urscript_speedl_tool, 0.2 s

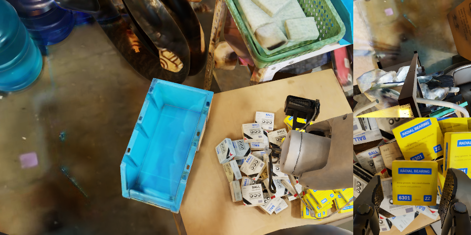R 262 915 253, 12 95 28, 97 -5 -24, 61. L -375 542 183, -1 83 56, 100 3 -3, 121. Camera 1016, 0 94 35, 100 0 0

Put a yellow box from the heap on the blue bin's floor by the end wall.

speedl(in_tool([-0.003, -0.003, 0.018, 0.00, 0.00, 0.00]), a=5) # right
rq_move(137) # right
speedl(in_tool([0.000, 0.000, 0.000, 0.00, 0.00, 0.00]), a=5) # left
rq_move(0) # left
